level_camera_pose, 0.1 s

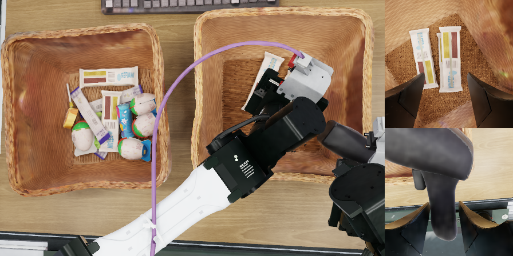R 179 619 -84, 3 92 40, 100 0 -10, 40. L 94 735 77, 38 69 62, 86 0 -51, 60. Camera 855, -11 99 3, 99 11 0
R545655229503592540600500490040 L523684269538569562586500449060

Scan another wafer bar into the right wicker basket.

R545655229503592540600500490000 L522686268536570561585501448061
